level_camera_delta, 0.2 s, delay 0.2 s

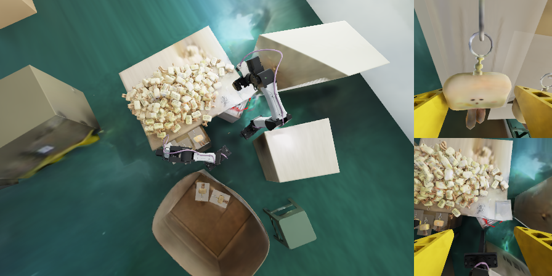R 204 995 460, -31 88 35, 77 2 63, 94. L -261 1424 20, 5 100 -1, 79 -4 61, 94. Camera 1439, 0 99 11, 100 0 0

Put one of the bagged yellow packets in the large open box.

L491502500500498504492
